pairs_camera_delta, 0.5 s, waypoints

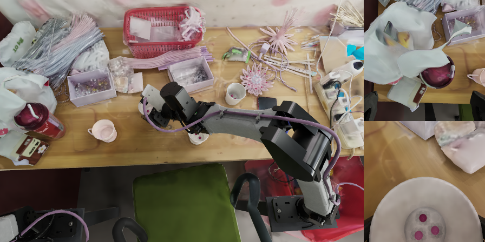R -113 -45 722, -74 -11 67, 43 -84 33, 75. L -467 -46 441, -5 -15 99, 100 -7 4, 90. Camera 707, 3 -35 -94

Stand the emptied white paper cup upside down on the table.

R: position x=+2 y=+0 z=-27 rotation rx=-4.7 ry=-0.7 rz=-0.3 grip=-25 | L: position x=+59 y=+16 z=+5 rotation rx=+16.6 ry=-0.6 rz=-0.4
